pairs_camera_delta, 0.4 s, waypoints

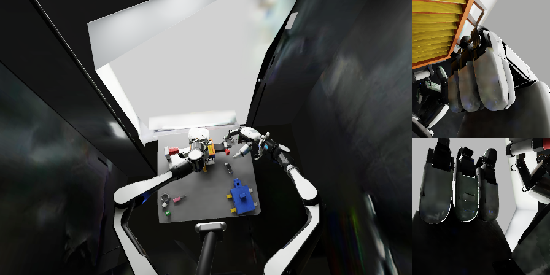R 126 45 1194, -95 29 -8, 29 83 -47, 88, tips 43 127 73, 47 13 83, 23 78 2, 36 76 -13, 48 75 -28. L -14 45 1167, 50 28 82, -16 -90 40, 91, tips 26 -135 67, 32 -20 75, 9 -85 -1, 27 -83 -16, 40 -82 -29. Camera 1189, -2 -43 -90

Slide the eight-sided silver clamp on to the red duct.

R: position x=+0 y=+0 z=+0 rotation rx=-0.4 ry=+0.1 rz=-0.5 grip=+5 thumb thumb_x=+0 thumb_y=-1 thumb_z=+0 index index_x=+0 index_y=+0 index_z=+0 little little_x=+0 little_y=+0 little_z=+0 | L: position x=-16 y=-8 z=-20 rotation rx=-0.2 ry=-0.4 rz=-0.6 grip=+5 thumb thumb_x=+0 thumb_y=+0 thumb_z=+0 index index_x=+0 index_y=+0 index_z=+0
